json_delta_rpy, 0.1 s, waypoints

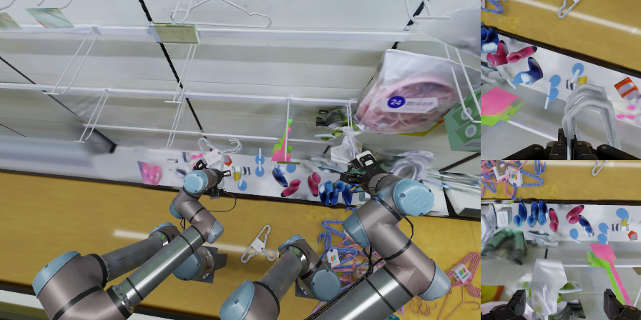R 375 -335 1100, 47 0 -88, 0 100 0, 88. L 407 192 871, 42 -12 -90, -24 94 -24, 5. Camera 81 -13 1883, 37 12 -92, 12 -99 -8

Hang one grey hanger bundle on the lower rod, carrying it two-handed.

{"right": {"position": {"x": 4.8, "y": 4.0, "z": -2.2}}, "left": {"position": {"x": 0.5, "y": -0.6, "z": 0.8}, "rotation": {"roll": 0.1, "pitch": 0.0, "yaw": -0.4}, "grip": 0.00}}
